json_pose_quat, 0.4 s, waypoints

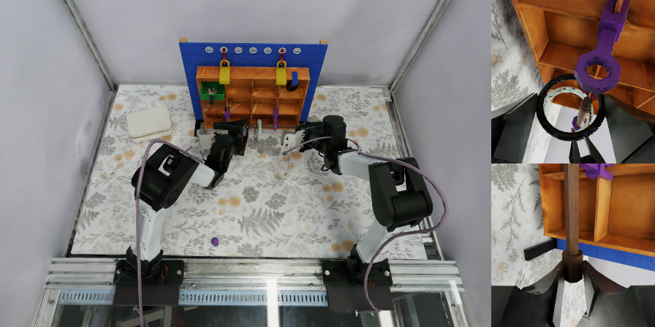R 465 -179 115, 74 49 -46, 52 0 85, 21. L 466 32 95, 95 -21 -25, 26 2 97, 76. Camera -176 25 981, 50 0 -87, 0 -100 0
{"right": {"position": [0.465, -0.179, 0.115], "rotation": [0.176, 0.510, 0.684, 0.491], "gripper": 0.021}, "left": {"position": [0.466, 0.032, 0.095], "rotation": [0.491, 0.597, 0.517, 0.367], "gripper": 0.076}}

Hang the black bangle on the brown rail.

{"right": {"position": [0.464, -0.179, 0.114], "rotation": [0.176, 0.509, 0.685, 0.490], "gripper": 0.009}, "left": {"position": [0.466, 0.031, 0.096], "rotation": [0.493, 0.592, 0.517, 0.372], "gripper": 0.089}}
